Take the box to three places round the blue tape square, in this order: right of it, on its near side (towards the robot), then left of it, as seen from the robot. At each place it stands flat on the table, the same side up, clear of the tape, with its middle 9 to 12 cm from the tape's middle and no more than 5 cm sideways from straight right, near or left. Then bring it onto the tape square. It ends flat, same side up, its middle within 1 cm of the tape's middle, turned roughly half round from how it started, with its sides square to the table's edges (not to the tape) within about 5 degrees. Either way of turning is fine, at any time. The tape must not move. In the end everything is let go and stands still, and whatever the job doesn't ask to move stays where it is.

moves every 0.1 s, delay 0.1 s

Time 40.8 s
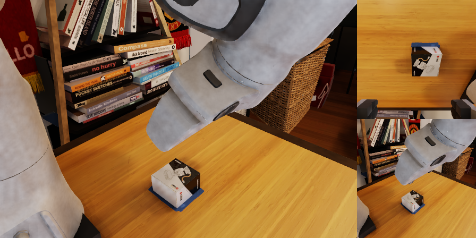C532 R506562341462585537431500428076e452424317

R500502500
R500502500
R500502500
hold
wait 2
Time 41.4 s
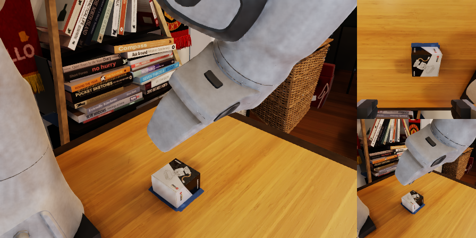C532 R506562341461585537431499428076e453424317

hold
hold
hold
hold
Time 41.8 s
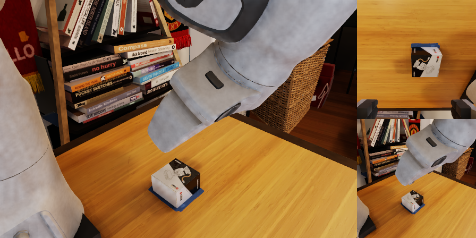C532 R506562341461585536431499428076e453424317

hold
hold
hold
hold
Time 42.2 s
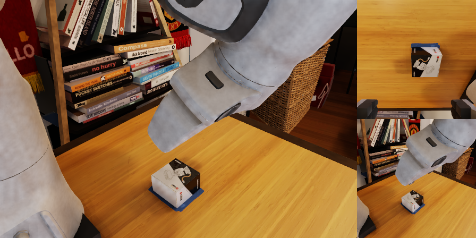C532 R506562341461585536431499428076e453424317

hold
hold
hold
hold
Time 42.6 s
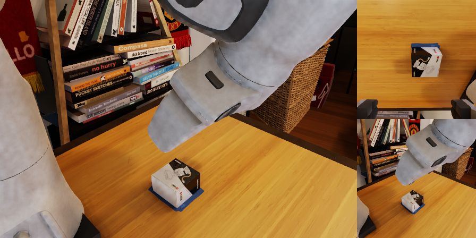C532 R506562341461585536431499428076e453424317

hold
hold
hold
hold
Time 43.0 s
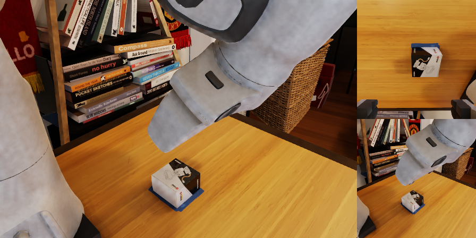C532 R506562341461585536431499428076e453424317

done
